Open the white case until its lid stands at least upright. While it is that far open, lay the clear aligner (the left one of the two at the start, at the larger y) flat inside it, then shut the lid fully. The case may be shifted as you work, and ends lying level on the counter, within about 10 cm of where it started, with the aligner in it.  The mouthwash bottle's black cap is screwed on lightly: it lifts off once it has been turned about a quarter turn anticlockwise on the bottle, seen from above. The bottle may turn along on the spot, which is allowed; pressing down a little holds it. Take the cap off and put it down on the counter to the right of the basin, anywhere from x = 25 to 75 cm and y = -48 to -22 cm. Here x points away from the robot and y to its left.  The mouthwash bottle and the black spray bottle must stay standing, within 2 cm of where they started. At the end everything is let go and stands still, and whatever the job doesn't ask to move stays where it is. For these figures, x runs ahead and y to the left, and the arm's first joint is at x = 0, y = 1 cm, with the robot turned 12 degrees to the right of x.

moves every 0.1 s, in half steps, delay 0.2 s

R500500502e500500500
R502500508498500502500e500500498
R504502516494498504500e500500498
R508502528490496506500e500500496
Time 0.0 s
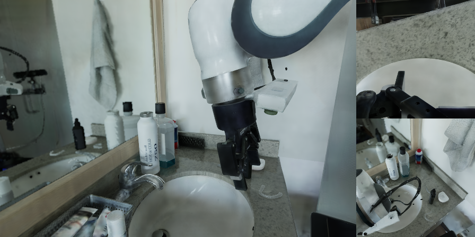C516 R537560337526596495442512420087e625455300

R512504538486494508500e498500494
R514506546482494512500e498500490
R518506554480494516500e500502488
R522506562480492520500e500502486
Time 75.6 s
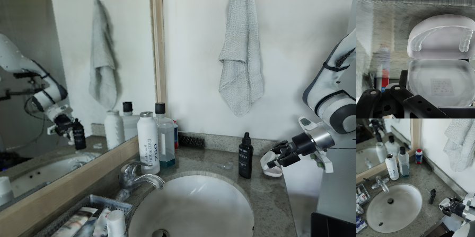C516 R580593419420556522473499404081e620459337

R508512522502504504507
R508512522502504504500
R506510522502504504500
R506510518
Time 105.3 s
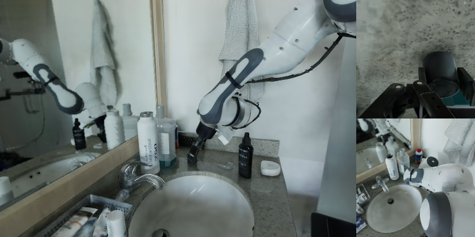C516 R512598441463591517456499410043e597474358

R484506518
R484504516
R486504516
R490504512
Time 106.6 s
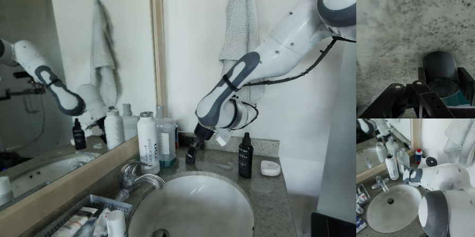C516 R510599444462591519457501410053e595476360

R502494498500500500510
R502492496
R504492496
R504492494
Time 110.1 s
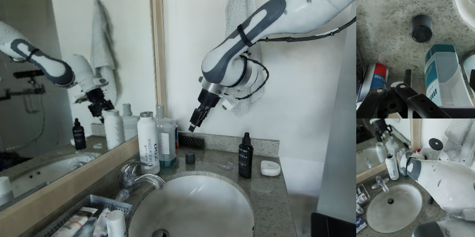C516 R514564438462591518457500410072e603461338

hold
hold
hold
hold
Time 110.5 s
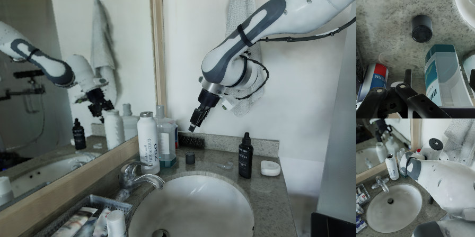C516 R514564438462591518457500410072e603461338

hold
hold
hold
hold
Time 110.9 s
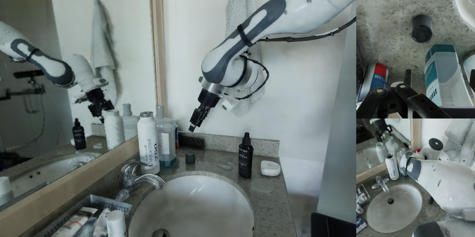C516 R514564438462591518457500410072e603461338

hold
hold
hold
hold
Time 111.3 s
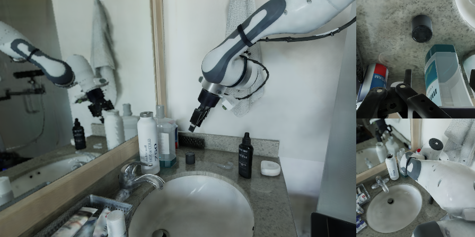C516 R514564438462591518457500410072e603461338

done
